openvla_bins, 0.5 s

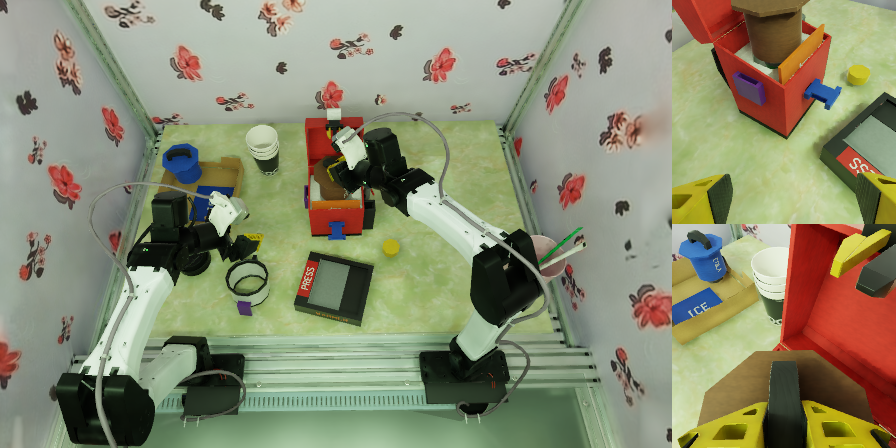R -1 -135 932, -63 -25 73, 69 -63 37, 14. L -185 6 873, 72 -20 66, 57 71 -41, 64. Camera 985, -1 -49 -87

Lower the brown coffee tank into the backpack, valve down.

129 133 137 127 129 127 0 128 128 128 128 128 128 174
